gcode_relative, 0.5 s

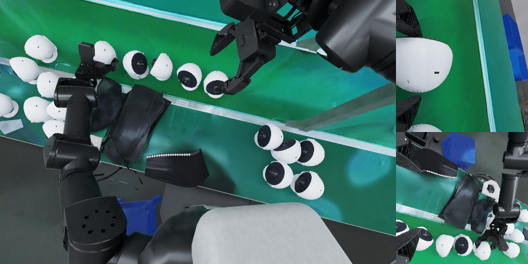R 424 111 464, -20 53 -82, 94 33 -2, 92. L 597 644 76, 80 19 -57, 6 -97 -23, 92. Camera 192 87 932, 16 5 -99, 23 -97 -1

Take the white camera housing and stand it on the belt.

T1 G91 G1 X0.0 Y0.0 Z0.0 A0.0 B0.0 C0.0 S92.4
T2 G91 G1 X-43.4 Y-10.8 Z35.0 A0.0 B0.0 C0.0 S92.4
